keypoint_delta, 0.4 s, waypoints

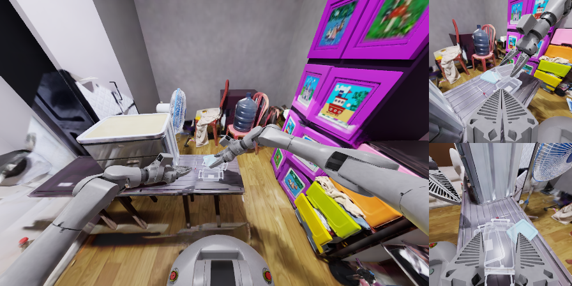R -8 550 563, -66 72 22, 31 -1 95, 91. L -142 518 467, 60 53 61, 71 0 -70, 0. Base. Camera 658, 0 58 81, 100 0 0

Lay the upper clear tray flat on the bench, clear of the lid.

R527501516506499601576499530 L500500500 B500500500
